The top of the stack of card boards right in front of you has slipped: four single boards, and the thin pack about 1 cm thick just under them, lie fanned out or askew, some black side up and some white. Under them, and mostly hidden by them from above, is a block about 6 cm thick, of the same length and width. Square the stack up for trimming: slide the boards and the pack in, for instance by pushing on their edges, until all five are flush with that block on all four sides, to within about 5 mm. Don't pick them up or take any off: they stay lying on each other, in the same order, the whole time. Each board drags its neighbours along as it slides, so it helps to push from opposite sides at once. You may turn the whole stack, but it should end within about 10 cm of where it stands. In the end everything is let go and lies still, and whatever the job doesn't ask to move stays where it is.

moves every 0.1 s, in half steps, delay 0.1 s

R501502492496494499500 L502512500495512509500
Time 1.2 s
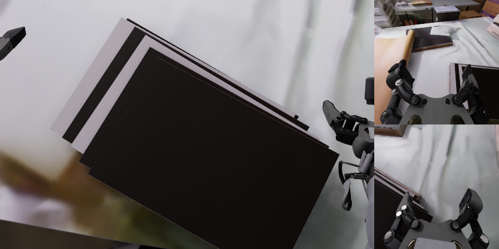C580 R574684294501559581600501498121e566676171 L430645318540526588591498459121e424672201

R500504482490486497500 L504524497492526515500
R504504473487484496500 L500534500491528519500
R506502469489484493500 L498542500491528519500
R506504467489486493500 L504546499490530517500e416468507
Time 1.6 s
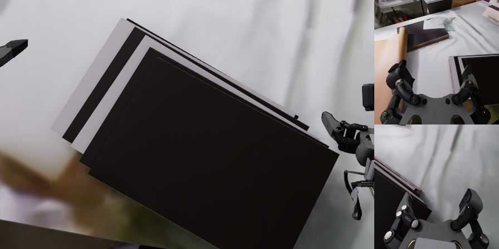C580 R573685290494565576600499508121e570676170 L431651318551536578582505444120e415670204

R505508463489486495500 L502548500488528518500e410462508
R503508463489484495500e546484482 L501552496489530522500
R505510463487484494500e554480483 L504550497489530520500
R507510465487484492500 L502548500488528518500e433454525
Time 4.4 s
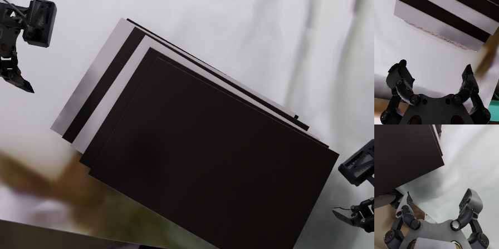C580 R574695257474591534579500561121e616640162 L435695315548587494488500401120e389599254

R491524481491494491500 L508522503504506514500
R483546462484488484500 L517542508506512527500
R484532472488490487500 L524530501502512518500
R482530472488490487500e514488528 L525532503504512518500
R477542463483486482500e509498539 L521546505508514527500e555488537
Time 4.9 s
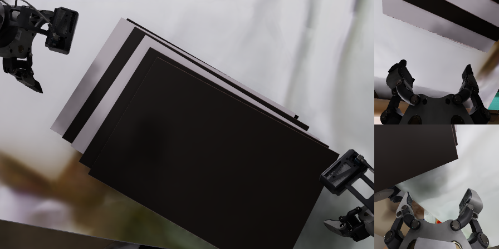C580 R571702252481595524576499565121e617641165 L437701316535594495481501402120e394599258

R484532470486488488500 L526532499503512520500e553482533
R474526475488488489500 L520528501503512522500
R469536466483486482500 L523538509508512527500
R464526475487490492500e495516537 L528530500504510518500
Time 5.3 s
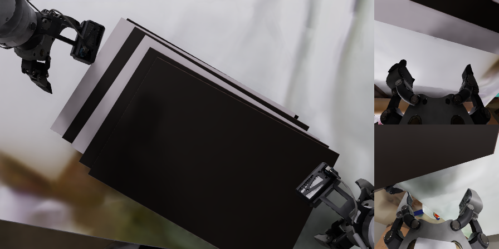C580 R568709244491599512570498572121e617642172 L441708318518598497473502404120e403597264

R461516483489490491500e504500558 L528522496503512520500
R471516480483484480500 L529522502506514529500e574494526
R448508503488488487500 L542514494504510518500e561488520
R446498535499494494500 L527502488501504506500
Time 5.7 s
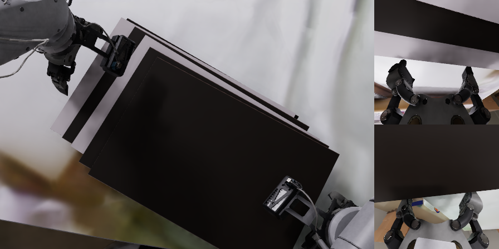C580 R560714239499600499564501577121e616644184 L447713318502600499465500406120e414598268

R442492550 L513500490
R437496543 L515500492
R437496543 L513500492
R437496541 L515500492
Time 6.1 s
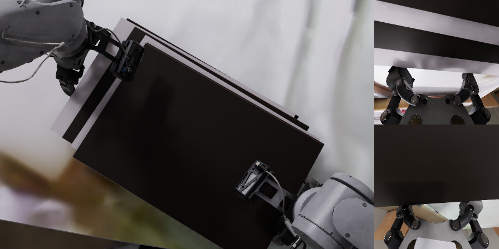C580 R548714246500600499563500577121e612643202 L449714316499600500465500406120e417596269

R446496533 L515500492e517488504
R457496528 L513500492e519486504
R470498518 L509500495
R476498513e489480536 L509500495
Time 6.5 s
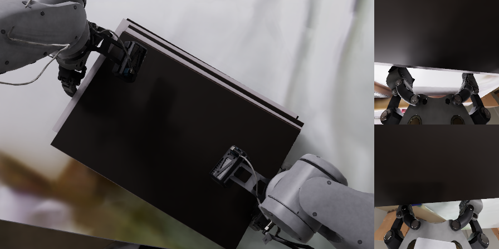C580 R539714252501600500563500578121e607643214 L450713316499600500465500406120e419595269

R483500508e494474533 L509502495
R490496513 L507502495
R493496509 L507500495
R492498503 L506500497e514490502
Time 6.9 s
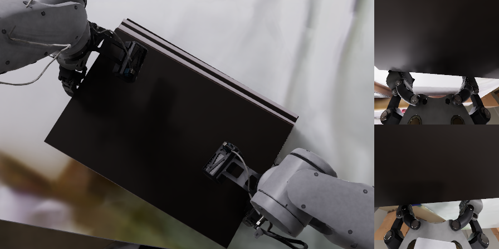C580 R537714254501600499563500578121e605640218 L451713316499600500465500406120e419595269

R492498503e502476518 L506500497e514490502
R492498503e502476516 L506500497
R497496506 L506500497
R495496505 L506500497
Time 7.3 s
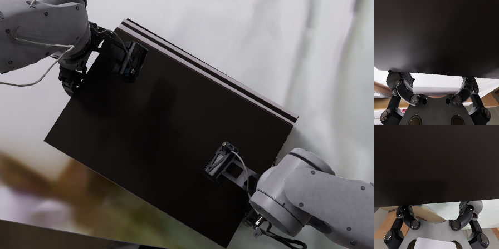C580 R537714253501600499563500578121e606637220 L451713316499600500464500407120e421594270

R509496495501500508500 L491500505500490500500
R522496487500500512500 L476498515500480500500
R545478478496502513500e553454459 L452476521500468498500
R561462474495502511500e560440450 L431454525502462500500
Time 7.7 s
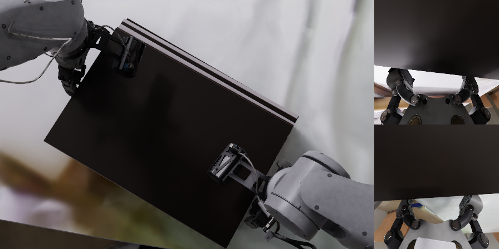C580 R539713252495600499562504578121e610635216 L449713317501600499474499404120e419593269

R558446514497518506500 L440440488503460504500
R542440545495534507500 L462440443503460504500
R521452566499532506500 L488458425500468500500
R509472565498528502500 L496476428500472500500e449474468
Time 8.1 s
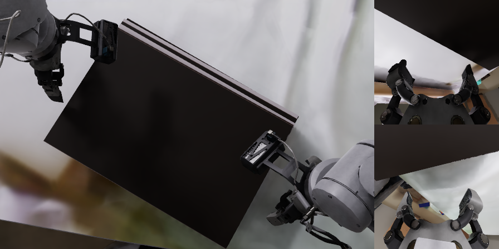C580 R547703255488599497572511569121e616627211 L441702311500600500502500400120e410584264

R500482563496526503500e485478540 L503486429500474502500e454486472
R497486541498514502500e492472531 L502492455500484500500
R500490544500514500500 L509494458500486500500
R493494553496522501500 L509496446500478500500
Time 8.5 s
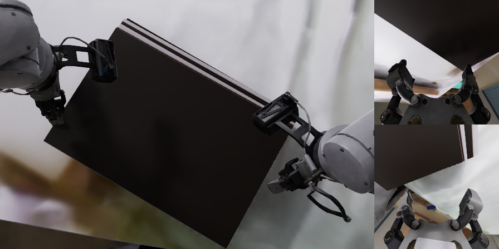C580 R548699266486599497581514557121e614624216 L442700298500600500518500402120e402580260

R488494564496524501500 L515498429498476500500
R491494542498514502500 L504498457500484502500
R489496540500514500500e480476533 L508498457500486500500
R489498554497522496500e472472544 L513500448500476502500
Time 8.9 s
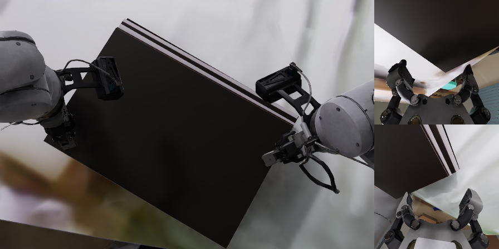C580 R546698276484599497588516545121e610624222 L446699288501600500532500405120e399579258

R489494566499524494500 L519502431498474500500
R491496542499514496500 L513500458498486500500e483512492
R487500540499514496500 L514500458498486500500e485516496
R485500552499522496500 L523502448502476500500
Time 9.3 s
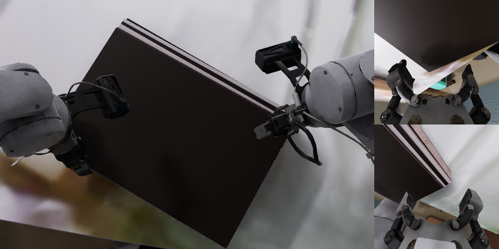C580 R544698286486599498594514532121e604622229 L449699277500600500546500411120e397580256

R480498563499524496500e454480545 L529504432498476500500
R485496540500514498500e468474533 L516502457498486500500
R490496544501514496500 L521502461500486500500
R485500552499522494500 L528500450500476502500
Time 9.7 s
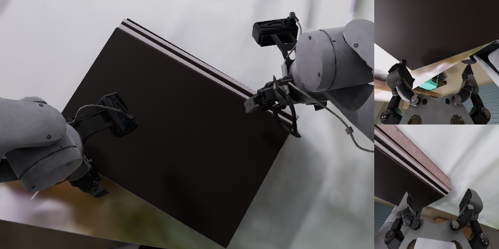C580 R541698296487599499597513519121e597620236 L454700267500600500559500419120e397583257

R476498562499524496500 L535502433498476500500
R481496541500514498500 L523502461498488498500e499528506
R483496537501516496500 L523500463498488498500e499530506
R481496539501520496500e455484524 L528500466500478500500
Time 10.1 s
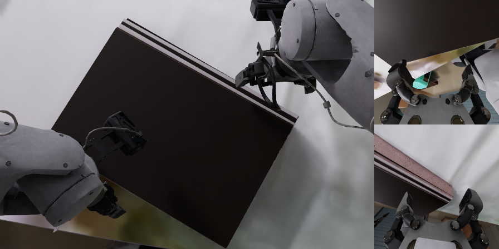C580 R537698305490599500599510506121e588620242 L460700257500600500570500429120e398587259

R477496539502518498500e453482524 L529500458498482500500
R489496536501516494500 L522500469500486500500
R495496523501510496500 L513500480500492500500
R494494517502510498500 L510500485498490500500
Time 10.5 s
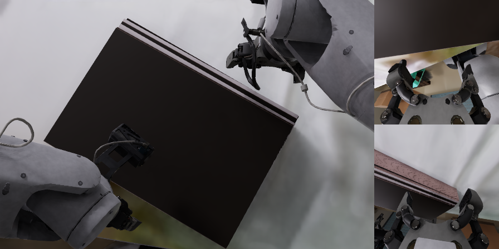C580 R533698312491600501599509494121e580619246 L465699250500600500578500438120e400593261

R494494519501512496500 L510500487500486500500
R492494519501512496500 L512502486500488500500e513506508
R494496515502510498500 L510502487498490500500e515498510
R496496515502510498500 L505500493500490502500
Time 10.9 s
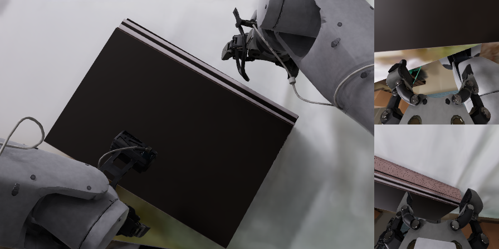C580 R532698314492600502599508487121e576619247 L468699247501600500583499445120e401595263

R496496515502510498500 L505500493500490502500
R494496515502510498500e481484509 L507500491500492500500
R497496510502508498500e485482506 L501500496500494502500
R508494511503502494500 Le515482504
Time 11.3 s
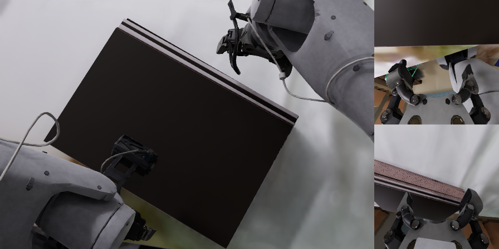C580 R529698316492600502598508480121e573618248 L470699245501600500587499450120e405593264

R509494507 L497500504e508488501
R507494505 L497502506
R507494505 L497502504
R509494507 L497502504
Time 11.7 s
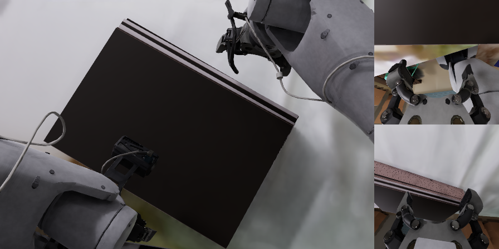C580 R530698317493600503598507480121e572617248 L470699244500600500587500451120e407592265

R505496505 L498502502
L498500502
hold
hold
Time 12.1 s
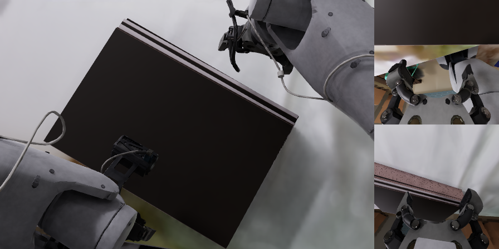C580 R530697317494600504598506480121e571617248 L470699245500600500587500451120e408592265

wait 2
R506524497498500498500 L513524494502496500500
R512548496497500496500 L525548489502490498500
R511562488495500495500 L530556480498490500500
R510564485495500495500 L534556481498490500500e559544520
R505552479495500495500 L539544491498490500500
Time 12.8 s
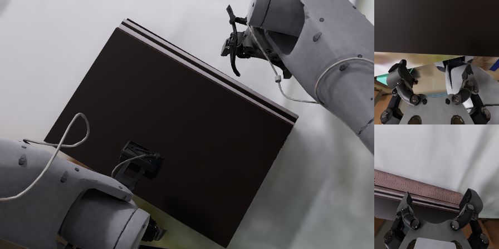C580 R532706317497600502598503479121e569620248 L475708243501600501590500457120e414599268

R502542471495500495500 L538532495498490502500
R497524480 L534516514
R498510486 L526504525e542474509
R501504492 L521500534e543458508
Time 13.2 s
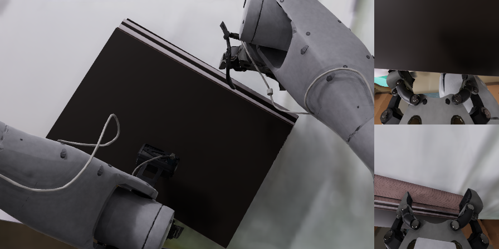C580 R532712313500600500598500479121e568624248 L482713243500600499593499462120e422604270

R499502494 L514498532
R499502494 L511500525
R499502494 L511500521e533468502
R497502492 L511500519e538462501
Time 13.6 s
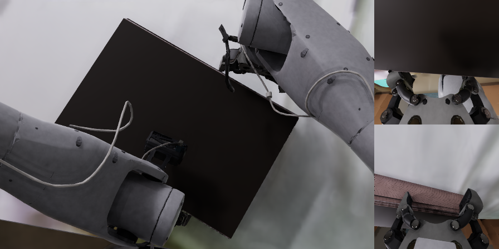C580 R532712312500600500598500479121e569624247 L485713248500600499593499462120e428598271

R494502489 L507498521
R494502487 L506498517
R492502487 L506500513e528472498
R492502489 L506500513e526474497
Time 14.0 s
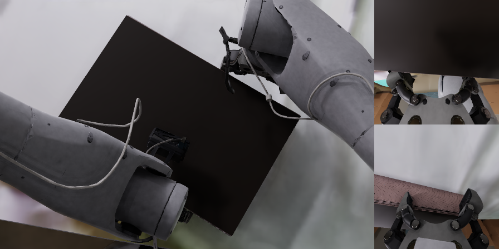C580 R532712312501600501598499478121e571624247 L485713249500600498593500462120e433594271

R490504489 L502498516
R490504489 L504498514
R490504489 L506498513
R498502502 L498496502
R506500515 L490496489
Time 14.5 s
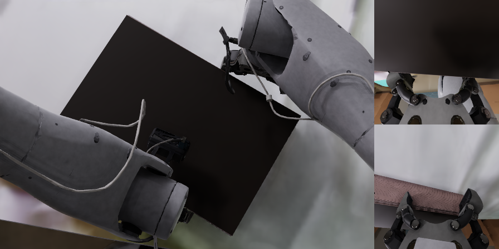C580 R533712312501600501598500479121e571624247 L485714249500600499592500462120e436591271

R519478520501500504500 L478472483499500496500
R533456518503502506500 L465448477495500495500e470434486
R543436508508502511500 L459430495492500489500e446410473
R546428500510502515500 L453424510492500487500
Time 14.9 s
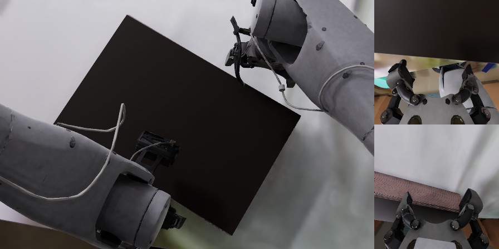C580 R535707314496600501598504480121e574621247 L481706247504600498592495462120e429584269

R549426489512502515500 L453422524492498485500
R548426483512502517500 L455422524490498485500
R545432476512502517500 L458426532492498485500
R545436476512502517500 L462430531492498483500e404468430
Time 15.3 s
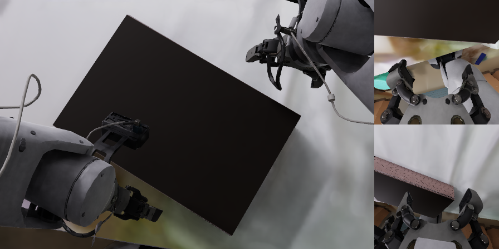C580 R543693310485598508597517481121e592616240 L472690252516598491591482462120e412568259

R528462486507502509500 L476460519495498491500e440490460
R516486500 L495490507
R504498501 L499500496
R504498503 L499500494
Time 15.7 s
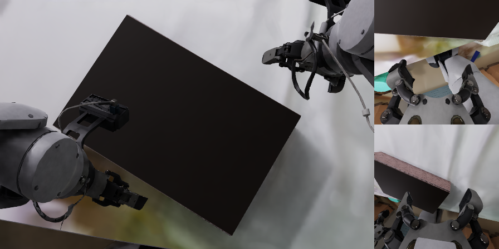C580 R546686307479597512595523481121e601614234 L468684255521597489590476463120e401565251

R506500503 L501500496
R506500503 L501502496
R504498503 L499502496
hold
hold
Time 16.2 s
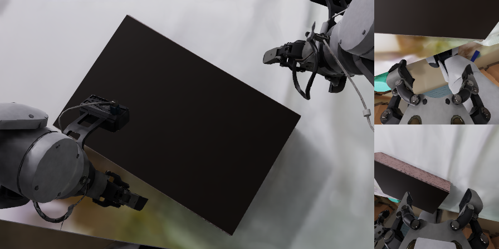C580 R547686308479597512595523481121e602614234 L469684255521597488590476463120e401565251

hold
hold
hold
hold
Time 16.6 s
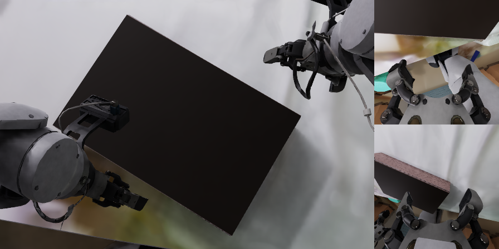C580 R547686308479597512595523481121e602614234 L469684255521597488590476463120e401565251

hold
hold
hold
hold
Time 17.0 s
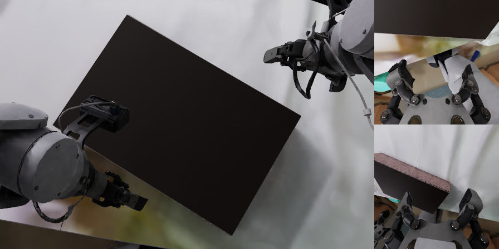C580 R547686308479597512595523481121e602614234 L469684255521597488590476463120e401565251

hold
hold
hold
hold
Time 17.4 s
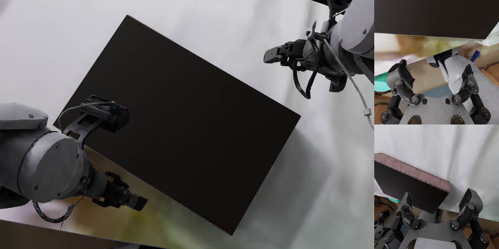C580 R547686308479597512595523481121e602614234 L469684255521597488590476463120e401565251

done
